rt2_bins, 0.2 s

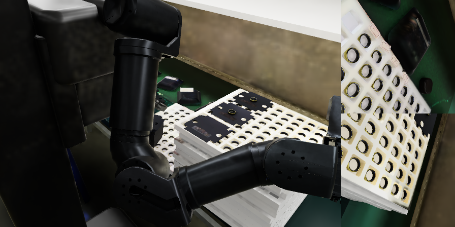R 257 -532 262, 71 41 -57, 49 -87 -2, 107. L 352 138 49, 60 -56 -57, -68 -73 1, 0. Camera -327 -683 707, 56 63 -54, 75 -66 0

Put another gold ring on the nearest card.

0 128 128 128 128 128 128 0 131 126 121 128 128 128 255
